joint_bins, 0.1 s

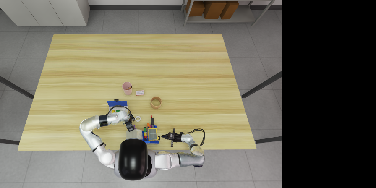R joints -10 -80 67 17 49 -52 51, 149 -181 64, 15 86 -49, -99 16 -1, 0. L joints -95 57 -84 -25 -8 7 -71, 231 41 161, 5 -17 -98, 38 -91 18, 38. Camera 14 -26 1101, 40 0 -92, 0 -100 0

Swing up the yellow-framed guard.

128 129 129 122 121 132 119 0 132 134 131 134 119 124 130 135
